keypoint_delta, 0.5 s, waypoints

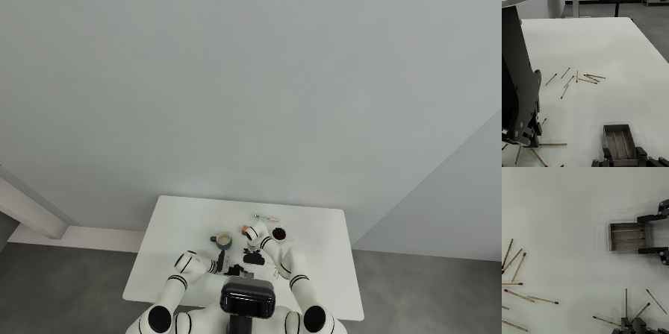R 40 1293 398, 0 100 0, -99 0 10, 9. L 2 1303 295, 78 62 -6, -7 -1 -100, 31. Camera 1319, 2 79 62, 100 -3 0

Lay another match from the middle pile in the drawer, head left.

R498516479506501498497501499 L500500500501500504500500495
